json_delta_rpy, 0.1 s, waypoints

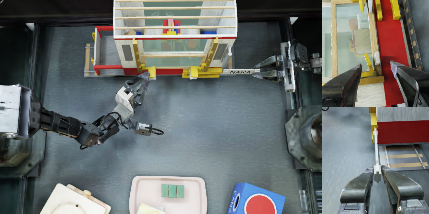R 207 -283 69, 3 95 -30, 100 -3 0, 9. L 175 54 110, 74 -67 -8, -6 5 -100, 48. Camera -147 20 976, 26 -1 -96, -2 -100 0

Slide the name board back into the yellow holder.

{"right": {"position": {"x": -3.0, "y": 1.2, "z": -2.1}, "rotation": {"roll": 0.0, "pitch": 0.7, "yaw": 0.5}, "grip": 0.00}, "left": {"position": {"x": 9.9, "y": -7.7, "z": 2.0}, "rotation": {"roll": 0.4, "pitch": 0.0, "yaw": 0.3}, "grip": 0.81}}
